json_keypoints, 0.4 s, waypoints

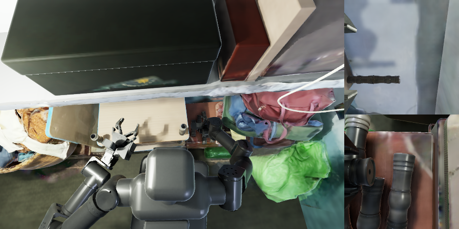R 391 -262 -261, 0 7 -100, 100 3 0, 48. L 332 205 248, 91 -41 0, -41 -91 0, 83. Camera 63 -17 1113, 33 1 -94, -2 -100 -1
{"right": {"points": [391.1, -269.6, -141.5, 356.8, -262.8, -261.2, 424.6, -260.7, -261.3]}, "left": {"points": [222.2, 254.3, 247.7, 310.5, 158.2, 247.6, 352.7, 252.0, 247.5]}}

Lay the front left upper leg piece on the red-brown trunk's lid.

{"right": {"points": [392.1, -269.7, -86.3, 357.4, -262.3, -206.0, 425.9, -260.3, -206.1]}, "left": {"points": [222.1, 254.4, 247.7, 310.4, 158.0, 247.6, 352.8, 252.4, 247.5]}}
